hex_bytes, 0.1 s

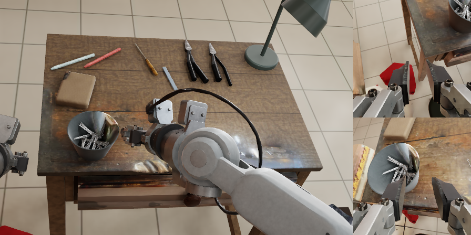R 27 757 643, -38 67 64, 93 29 24, 35. L -189 769 556, 5 79 62, 100 -1 -7, 20. Camera 874, 12 73 67, 99 -16 0

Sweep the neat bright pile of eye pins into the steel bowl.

done
